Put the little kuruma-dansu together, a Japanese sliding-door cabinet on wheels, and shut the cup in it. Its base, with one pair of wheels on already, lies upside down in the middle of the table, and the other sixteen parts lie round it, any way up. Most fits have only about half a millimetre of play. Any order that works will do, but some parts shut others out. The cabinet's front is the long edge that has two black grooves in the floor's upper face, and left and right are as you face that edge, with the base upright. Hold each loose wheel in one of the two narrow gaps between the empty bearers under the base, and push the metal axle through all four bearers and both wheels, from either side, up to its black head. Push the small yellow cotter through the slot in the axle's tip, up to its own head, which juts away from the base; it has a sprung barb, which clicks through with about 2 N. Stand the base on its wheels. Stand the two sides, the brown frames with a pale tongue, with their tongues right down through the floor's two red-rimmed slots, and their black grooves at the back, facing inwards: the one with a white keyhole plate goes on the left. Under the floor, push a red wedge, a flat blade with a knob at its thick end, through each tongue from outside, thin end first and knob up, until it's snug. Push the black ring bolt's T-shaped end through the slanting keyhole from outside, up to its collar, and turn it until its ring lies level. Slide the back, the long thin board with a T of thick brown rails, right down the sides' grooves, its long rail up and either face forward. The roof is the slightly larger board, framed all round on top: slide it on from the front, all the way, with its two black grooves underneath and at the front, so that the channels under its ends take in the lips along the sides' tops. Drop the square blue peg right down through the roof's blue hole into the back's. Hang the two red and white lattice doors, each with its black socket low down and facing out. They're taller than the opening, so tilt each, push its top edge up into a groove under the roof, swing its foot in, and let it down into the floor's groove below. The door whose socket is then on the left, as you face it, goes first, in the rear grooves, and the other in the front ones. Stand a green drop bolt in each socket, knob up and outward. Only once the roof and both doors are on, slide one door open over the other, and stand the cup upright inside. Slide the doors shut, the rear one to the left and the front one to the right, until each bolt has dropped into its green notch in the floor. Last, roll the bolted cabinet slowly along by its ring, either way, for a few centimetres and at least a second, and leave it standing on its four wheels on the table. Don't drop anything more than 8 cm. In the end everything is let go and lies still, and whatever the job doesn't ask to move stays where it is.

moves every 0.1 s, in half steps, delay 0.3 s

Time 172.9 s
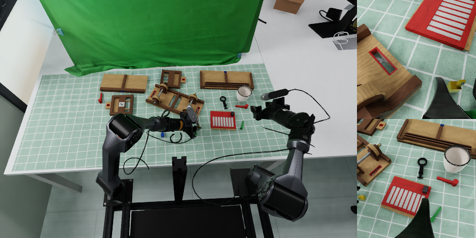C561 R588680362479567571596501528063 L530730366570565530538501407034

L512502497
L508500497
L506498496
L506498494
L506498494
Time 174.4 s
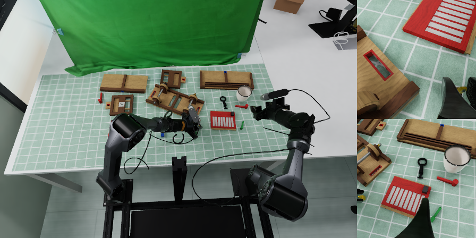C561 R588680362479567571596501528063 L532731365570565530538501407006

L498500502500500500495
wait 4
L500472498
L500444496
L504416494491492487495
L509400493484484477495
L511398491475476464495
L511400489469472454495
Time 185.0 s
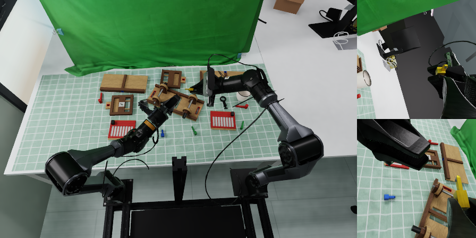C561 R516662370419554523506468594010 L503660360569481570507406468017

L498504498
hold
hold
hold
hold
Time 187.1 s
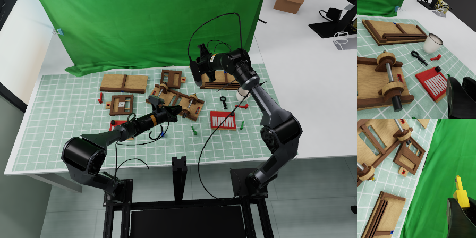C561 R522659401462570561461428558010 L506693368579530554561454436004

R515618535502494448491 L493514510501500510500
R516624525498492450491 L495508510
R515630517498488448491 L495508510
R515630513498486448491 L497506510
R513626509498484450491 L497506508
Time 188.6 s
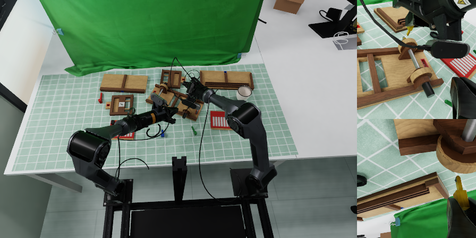C561 R529716412517577562410486542010 L502702372574543551565471430000

hold
hold
hold
hold
hold
R500502500500498500491
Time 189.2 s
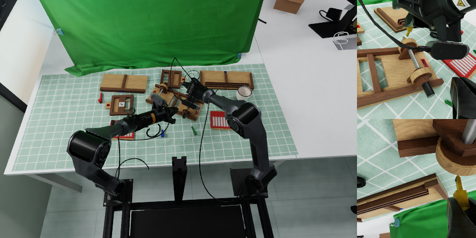C561 R529716412516577562410486541010 L502702372574543551565471430000

R498504500
R496506500498496500491
R496506500
R496506498
R496506498
R498506498
R500506498
R500506498
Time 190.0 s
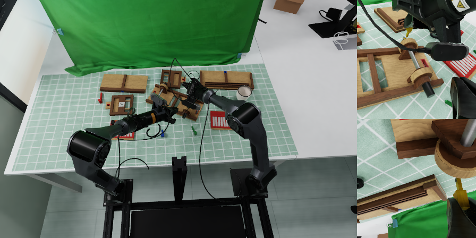C561 R529717412515577562409486540010 L502702372574543551565471430000

R500506498
R498504498
R500504498
R500504500
hold
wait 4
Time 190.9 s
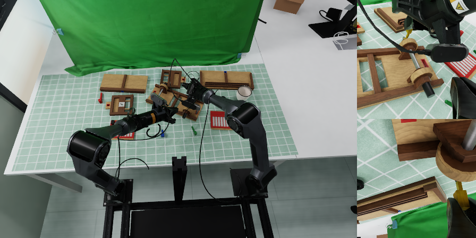C561 R528717412515577562409486540010 L502702372574543551565471430000

R498502500
R498506500498498500491
R498508502
R498510502
R496512502
R496514502
R498512502
R500506502
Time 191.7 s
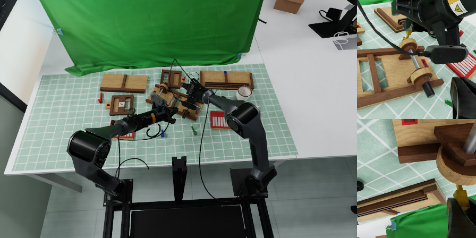C561 R528718412515577561409487539010 L502702372574543551565471430000

R500504502
R498504502
R498504502
hold
hold
hold
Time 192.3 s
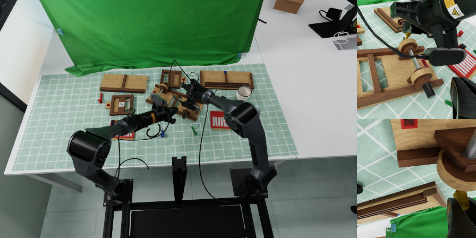C561 R528720412515578561409487539010 L502702372574543551565471430000

R498506502
R498510500
R498514500
R498514500
R500512500
R500510500502500502491
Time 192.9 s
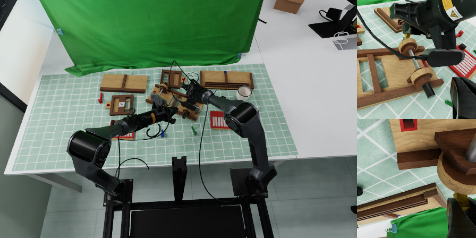C561 R528721412515578561409487539010 L502702372574543551565471430000

R500512500
R500514498
R500514496
R500514494
R500514494
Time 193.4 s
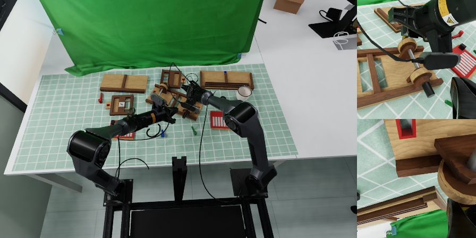C561 R528722413515577562409485539010 L502702372574543551565471430000

R500514494
R500514494
R500514494
R500514494
R500514494
R500510496
R500506498
R500502498500500500491
R500498500
R500500500500500500514
R500500500500500500512
R500500500500500500508
R504494500
R506492498
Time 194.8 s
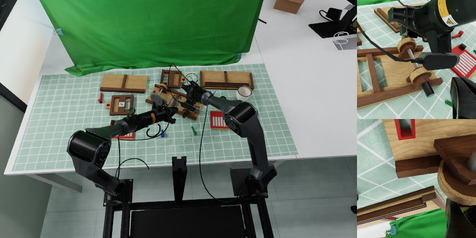C561 R527723413514577563409485539016 L502702372574543551565471430000

R506492498
R506492498
R504492500
R504492500
R502492500
R502494500
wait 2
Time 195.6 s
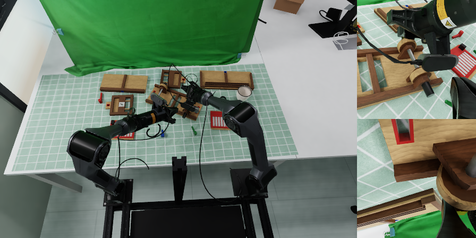C561 R527723413513577563409484539021 L502702372574543551565471430000

hold
R499488490
R496474480
R494464471
R491462465
R489464463
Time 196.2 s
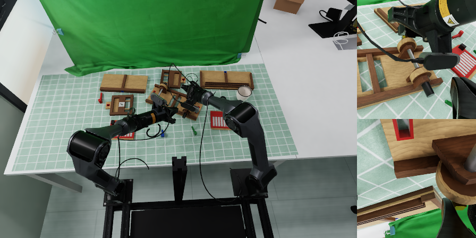C561 R527721413513576563409484539021 L502702372574543551565471430000

R491466465
R494478475
R497492486
R499502492
R500504494
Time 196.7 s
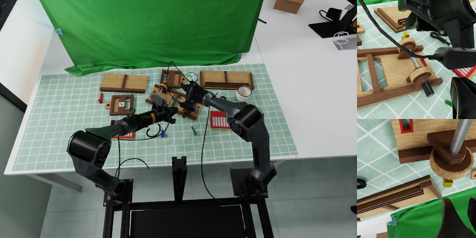C561 R526713407513576564409483539021 L502702372574543551565471430000

R500504496
R498502496
hold
hold
hold
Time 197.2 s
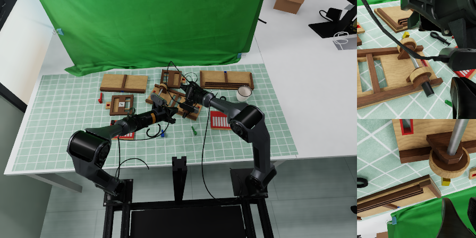C561 R525712406513576563409484539021 L502702372574543551565471430000

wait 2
R532492496495514510500 L489502533503488508514
R565484491493528517500 L477504566507476519508
R598476483488544529500 L460510601508460533508
R618472479485556537500 L447516614505452540500
R621474471487562541500 L447536594488454547508
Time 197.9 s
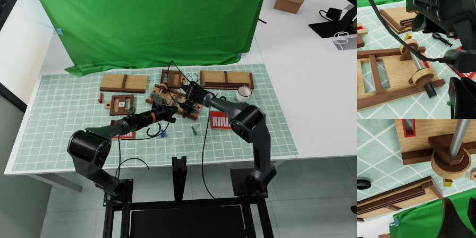C561 R527712405514578562411483542021 L501702375571544554568473432006

R615476465487562543500 L452552571472460550506
R605478460489562543500 L471566532456470547508
R598478455491560543500 L485572507450478544506
R590478453492560546500 L507574485451490532505
R582478450492560546500 L522574474452500522500
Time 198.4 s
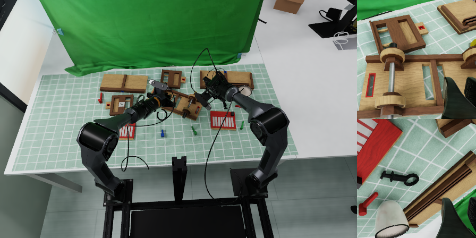C561 R550705400514586549440468573021 L492707396537563568590495456017

R574476448494562548500 L520550475469504512500
R566476447496562548500 L511526483483504507500
R558476446498560548500 L505506490494502504500
R554476446500560548500 L504500494
R546474447502560548500 L504500494
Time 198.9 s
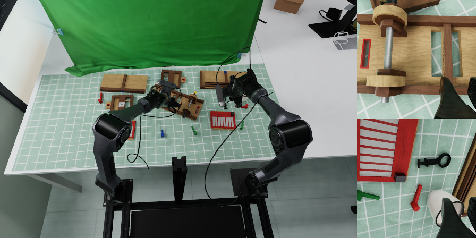C561 R569699389505592540486461591021 L493720394520585548592500462023

R542474449502560548500 L502500494
R536472453504558550500 L502500496
R532472454506558551500
R525470456510558551500
R523470458512558551500
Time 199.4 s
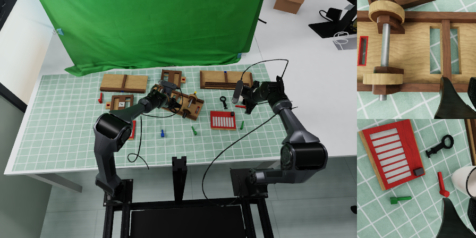C561 R579693377492591541537464586021 L494720393519586547592500461023

R521468462514558551500
R519466465516556549500
R516466471516554547500
R514468475519550546500
R512472481517544541500
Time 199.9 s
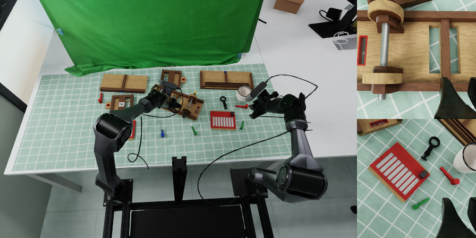C561 R585687368481582554577478560021 L494720393519587546592500461023

R511476485515538535500
R507484492510524523500
R504492498505512512500
R504498500502506506500
R504502500
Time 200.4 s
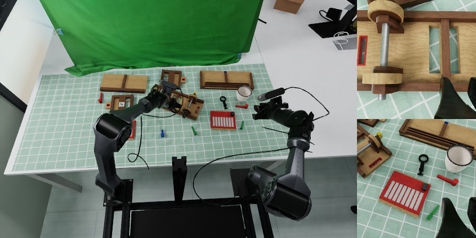C561 R587680362479569570595496532021 L494720393519587546592500461023

R504502500
R504502502
R504500502
hold
hold
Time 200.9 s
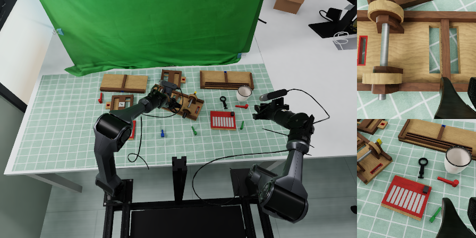C561 R587680362479567571596499529021 L494720393519587546592500461023

hold
hold
L503516508
L509530517
L510542523
L514542529
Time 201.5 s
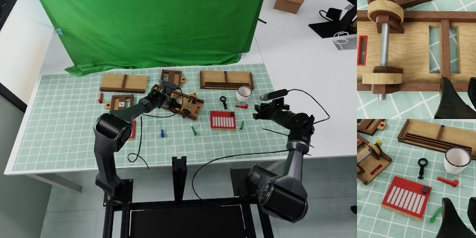C561 R587680362479567571596499528021 L494720393519587546592500461023

L510524525
L508520525504500496500
L508518523504500496500
L508520523
L507512519
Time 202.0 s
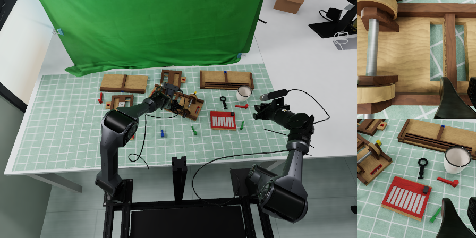C561 R587680362479567571596499528021 L496729396518588544592500461023

L505510516
L505508516
L505510518
L503506516
L501504514
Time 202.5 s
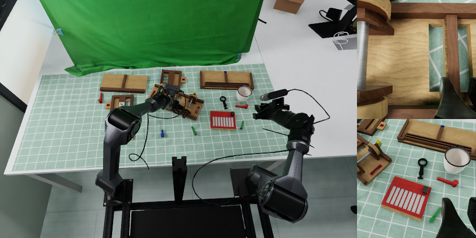C561 R587680362480567572596499528021 L498733398519588544592500460023

L501504516
L501504516
L501502514
L499498512
L499496510
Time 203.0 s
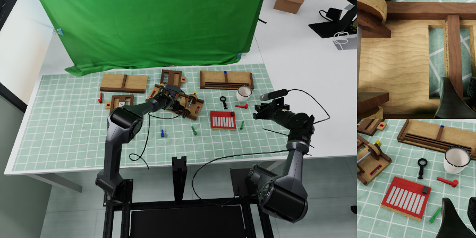C561 R587680362480567572596499528021 L498735399519588544592500460023

L499496510
L499496510
L497496508
L498498506
hold
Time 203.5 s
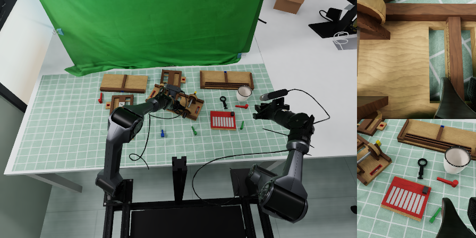C561 R587680362480567572596499528021 L499736400520587545592500460023

hold
hold
hold
L500500500500500500476
L500500500500500500476
L500500500500500500489
